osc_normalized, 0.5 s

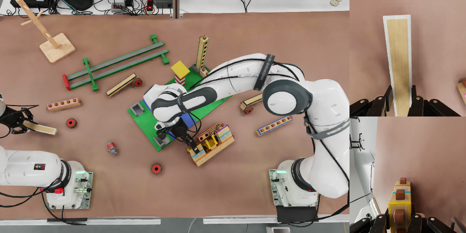R 114 -71 58, -58 -55 -60, 50 33 -80, 32. L 239 731 47, -6 -26 -97, 97 -24 0, 31. Camera -87 15 1036, 35 1 -94, -1 -100 -1

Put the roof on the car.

[-0.045, -0.021, 0.043, 0.134, -0.189, -0.011, 0.99, 0.001, -0.003, 0.005, -0.003, -0.006, 0.005, 1.00]
